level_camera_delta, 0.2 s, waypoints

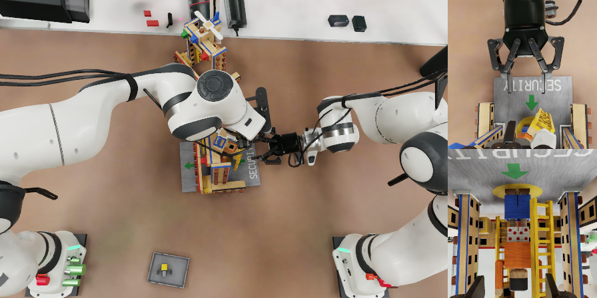R 146 983 369, -96 27 -10, 10 0 -99, 63. L 95 815 359, 26 96 14, 12 12 -99, 0. Camera 1117, 4 93 35, 100 -4 0

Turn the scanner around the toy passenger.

R500500500500500500500 L491498470500500500501
